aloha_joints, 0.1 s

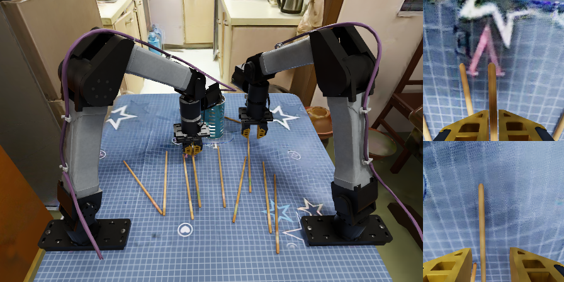R joints 29 116 85 -59 0 33, 327 -130 51, -1 -1 -100, -7 -100 1, 26. L joints -43 113 78 -56 0 -51, 259 67 45, 0 1 -100, 13 -99 -1, 3. Camera -319 21 582, 76 -2 -65, -2 -100 0
[-0.754, 1.966, 1.363, -0.976, -0.002, -0.883, 0.04, 0.501, 2.031, 1.483, -1.038, 0.003, 0.571, 0.28]

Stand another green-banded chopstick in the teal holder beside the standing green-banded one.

[-0.747, 1.741, 1.401, -1.036, -0.044, -0.776, 0.00, 0.501, 2.031, 1.483, -1.038, 0.003, 0.571, 0.28]
